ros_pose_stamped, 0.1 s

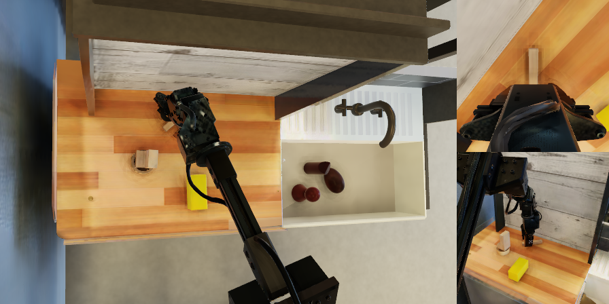R 428 142 111, 1 -1 -100, -73 -68 0, 34. Camera 342 258 792, 5 -30 -95, 1 -95 30
pose: {position: {x: 0.4278, y: 0.1419, z: 0.1106}, orientation: {x: 0.917, y: -0.399, z: 0.009, w: 0.004}}
gripper: {position: 0.0339}

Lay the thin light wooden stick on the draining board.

pose: {position: {x: 0.4291, y: 0.1429, z: 0.1040}, orientation: {x: 0.917, y: -0.398, z: 0.014, w: 0.002}}
gripper: {position: 0.0311}
